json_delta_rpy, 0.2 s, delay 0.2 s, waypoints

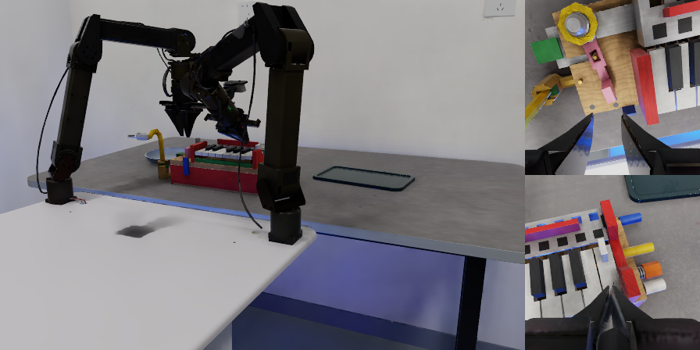R 246 -94 148, 67 -17 -72, -27 -96 -3, 0. L 279 112 150, -2 -1 -100, -23 -97 1, 23. Camera -817 -631 371, 88 40 -26, 41 -91 -1

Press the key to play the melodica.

{"right": {"position": {"x": 2.5, "y": -4.9, "z": -8.0}, "rotation": {"roll": -1.1, "pitch": -0.7, "yaw": 0.0}}, "left": {"position": {"x": 4.2, "y": -0.5, "z": -14.8}, "rotation": {"roll": -0.3, "pitch": -1.4, "yaw": 0.0}, "grip": 0.26}}
